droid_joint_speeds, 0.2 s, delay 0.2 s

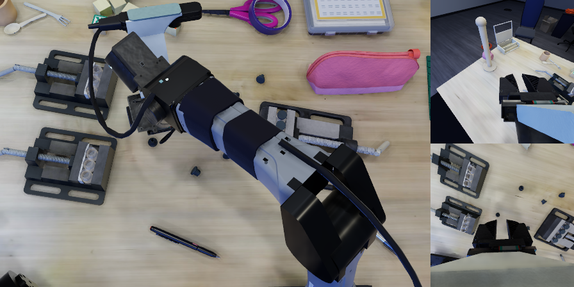R joints 43 111 90 -53 6 28, 329 43 99, 28 12 -95, 26 -96 -4, 32. L joints 44 27 24 -18 5 1, 207 427 207, 72 60 -34, 64 -77 1, 32. Camera 8 -2 859, 33 -7 -94, -1 -100 7

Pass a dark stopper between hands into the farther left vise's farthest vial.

[-0.01, 0.26, 0.21, -0.04, -0.08, -0.02, 0.67, 0.00, 0.00, 0.00, 0.00, 0.00, 0.00, 0.67]
